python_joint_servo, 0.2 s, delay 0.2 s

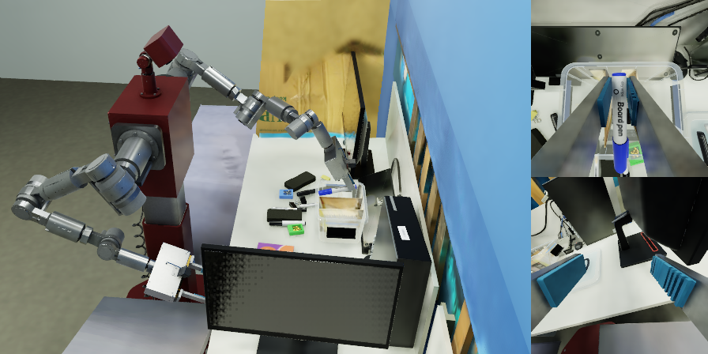R joints 32 -100 84 123 -24 3 -148, 227 -385 163, 93 0 -36, -12 -94 -32, 74. L joints -151 -107 149 -42 -19 74 -55, 633 126 186, 49 1 -87, 3 -100 0, 17. Camera 503 -1498 1314, -9 82 -56, 99 10 0
right.servo_j([0.566, -1.742, 1.464, 2.147, -0.419, 0.049, -2.580])
right.gripper.move(0.074)
left.servo_j([-2.629, -1.870, 2.597, -0.730, -0.323, 1.290, -0.951])
left.gripper.move(0.017)

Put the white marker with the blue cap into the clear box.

left.servo_j([-2.572, -1.848, 2.628, -0.774, -0.270, 1.259, -0.998])
left.gripper.move(0.000)
